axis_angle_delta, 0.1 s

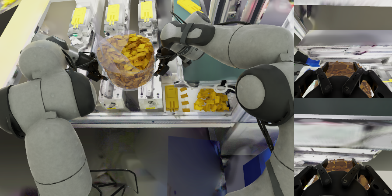R 661 43 787, 2 57 -82, -100 -1 -3, 88. L 655 279 788, 5 -70 -71, 100 4 3, 88. Camera 10 18 1558, 53 7 -85, -1 -100 -9

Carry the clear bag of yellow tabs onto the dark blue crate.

right position: 0.3 2.2 3.3; rotation: 0.96 -0.25 0.15 2.6
left position: 0.0 -2.5 4.1; rotation: -0.94 -0.17 -0.28 3.7
